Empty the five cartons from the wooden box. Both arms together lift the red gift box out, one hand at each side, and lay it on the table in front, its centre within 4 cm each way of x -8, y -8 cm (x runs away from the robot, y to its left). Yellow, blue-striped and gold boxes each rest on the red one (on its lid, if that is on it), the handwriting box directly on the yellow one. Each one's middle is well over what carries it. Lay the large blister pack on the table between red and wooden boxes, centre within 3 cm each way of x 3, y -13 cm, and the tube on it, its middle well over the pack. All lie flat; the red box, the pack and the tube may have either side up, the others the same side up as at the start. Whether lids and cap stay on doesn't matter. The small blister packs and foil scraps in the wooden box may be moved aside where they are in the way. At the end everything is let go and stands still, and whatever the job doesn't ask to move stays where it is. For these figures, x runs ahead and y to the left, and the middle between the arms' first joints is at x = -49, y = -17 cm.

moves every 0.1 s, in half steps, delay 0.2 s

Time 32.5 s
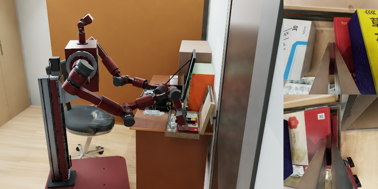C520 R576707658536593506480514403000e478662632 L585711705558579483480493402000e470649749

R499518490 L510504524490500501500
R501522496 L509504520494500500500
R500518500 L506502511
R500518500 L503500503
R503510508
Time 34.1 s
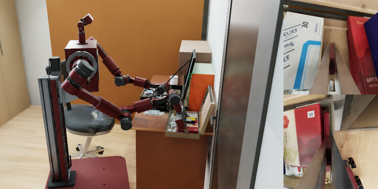C520 R575710654537592511480519404000e475666629 L588714711557579477480486403000e471651754

R501504504
R501504504
R500500500
R500500500
R503504503
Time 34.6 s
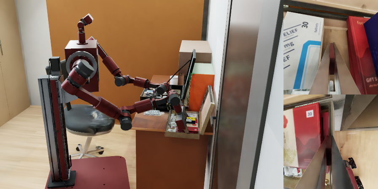C520 R575710653536593511480519404000e475666629 L588714711557579477480486403000e471651754

R499492496
R500496500
R499494496
hold
hold
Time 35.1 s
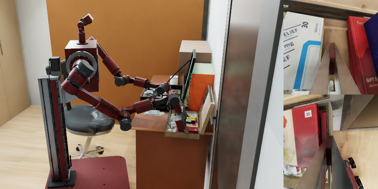C520 R575709652537592511480520404000e475666628 L588714711557579477480486403000e471651754

hold
R506504498498500501500
R511508494
R507506502
R505500509
R504500518
